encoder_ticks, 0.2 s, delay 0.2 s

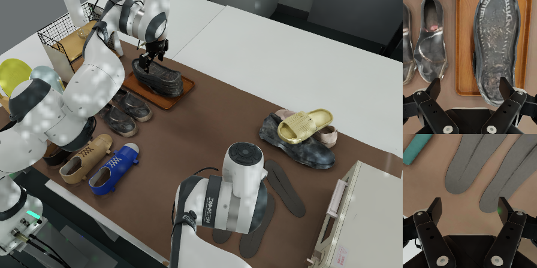R joints 15 -36 5 -159 2 124 -17, 314 -293 131, 0 0 -100, 60 -80 0, 74. L joints 114 -60 -95 -71 -48 90 -77, 686 277 188, 1 20 -98, 100 -6 0, 87. Camera -6 -375 965, 51 31 -80, 52 -85 1
2223,1639,2107,238,2066,3456,1860,74,3346,1366,962,1236,1497,3068,1172,87

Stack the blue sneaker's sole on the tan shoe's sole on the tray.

2223,1639,2107,238,2066,3456,1860,74,3244,1397,1007,1099,1508,3095,1221,88
